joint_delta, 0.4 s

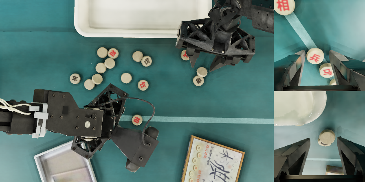R joints -31 15 30 33 53 45, 99 -134 33, -39 17 -90, -17 -98 -11, 36. L joints -4 20 22 1 48 25, -27 80 13, 1 -1 -100, -87 50 -1, 32. Camera -10 2 863, 5 1 -100, 2 -100 -1

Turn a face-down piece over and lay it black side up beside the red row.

R512529508519485480501
